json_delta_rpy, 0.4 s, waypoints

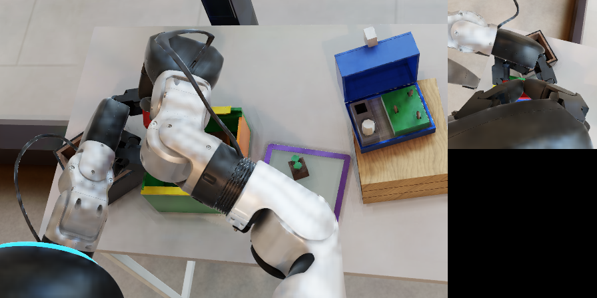R 355 88 201, -16 63 -76, 97 24 -1, 0, tips -18 87 123, -17 91 119, -51 43 53. L 356 90 112, 23 -79 -57, 97 24 6, 19, tips 19 69 125, 15 90 124, 47 33 51. Camera 1 -199 854, 40 25 -88, 12 -97 -23

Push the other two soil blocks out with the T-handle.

{"right": {"position": {"x": 1.9, "y": 0.1, "z": -21.8}, "rotation": {"roll": 0.2, "pitch": 0.0, "yaw": -0.1}, "thumb": {"thumb_x": 0.0, "thumb_y": 0.1, "thumb_z": -0.1}}, "left": {"position": {"x": 1.0, "y": -0.4, "z": -0.5}, "rotation": {"roll": -0.4, "pitch": -0.1, "yaw": 0.0}, "grip": 0.00, "thumb": {"thumb_x": 0.0, "thumb_y": 0.3, "thumb_z": -0.3}, "index": {"index_x": 0.1, "index_y": 0.4, "index_z": 0.1}}}
